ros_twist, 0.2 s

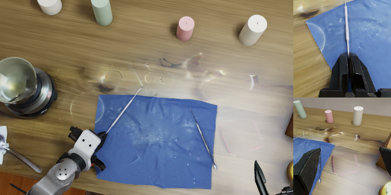R 229 -275 181, 88 38 -29, 38 -92 -6, 82. L 228 122 12, 75 -35 -56, -42 -91 0, 2. Camera 117 -16 973, 24 5 -97, 21 -98 0

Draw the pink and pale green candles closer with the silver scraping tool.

right_twist: {linear: {x: 0.000, y: 0.000, z: 0.000}, angular: {x: 0.00, y: 0.00, z: 0.00}}
right_gripper: {position: 0.082}
left_twist: {linear: {x: -0.002, y: 0.003, z: 0.051}, angular: {x: -0.03, y: -0.09, z: 0.01}}
left_gripper: {position: 0.000}
